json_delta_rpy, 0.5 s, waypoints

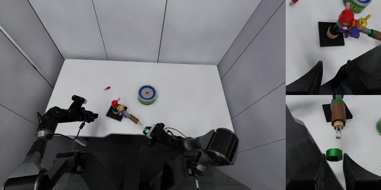R 167 -58 79, 46 67 -58, 84 -54 3, 25. L 215 230 178, 37 -44 -82, -40 -87 29, 36. Camera -89 -22 936, 50 -1 -87, 2 -100 2

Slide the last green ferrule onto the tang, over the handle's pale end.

{"right": {"position": {"x": 10.5, "y": 7.4, "z": 9.8}, "rotation": {"roll": 4.2, "pitch": -1.3, "yaw": -2.1}, "grip": 0.00}, "left": {"position": {"x": -0.1, "y": 0.0, "z": 0.1}, "rotation": {"roll": 0.0, "pitch": 0.0, "yaw": -0.1}, "grip": 0.35}}
